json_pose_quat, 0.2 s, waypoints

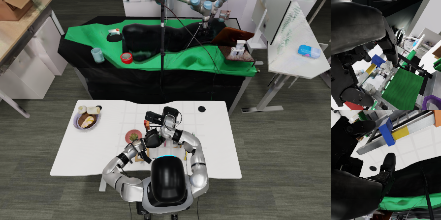R 393 -13 249, 2 26 -97, 100 -8 0, 52, tips -10 56 129, -3 118 127, -44 50 62. L 338 41 168, 77 -10 -63, 12 99 -1, 67, tips -18 -46 127, -20 -126 126, -52 -47 58. Camera -146 11 1138, 57 -3 -82, -7 -100 -1
{"right": {"position": [0.393, -0.013, 0.249], "rotation": [0.088, -0.728, -0.673, -0.097], "gripper": 0.052, "thumb": [-0.010, 0.056, 0.129], "index": [-0.003, 0.118, 0.127], "middle": [-0.044, 0.050, 0.062]}, "left": {"position": [0.338, 0.041, 0.168], "rotation": [0.431, 0.050, 0.901, -0.030], "gripper": 0.067, "thumb": [-0.018, -0.046, 0.127], "index": [-0.020, -0.126, 0.126], "middle": [-0.052, -0.047, 0.058]}}

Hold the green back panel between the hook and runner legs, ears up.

{"right": {"position": [0.393, -0.012, 0.249], "rotation": [0.088, -0.729, -0.672, -0.096], "gripper": 0.058, "index": [-0.002, 0.117, 0.127]}, "left": {"position": [0.349, 0.041, 0.167], "rotation": [0.427, 0.047, 0.902, -0.027], "gripper": 0.023}}
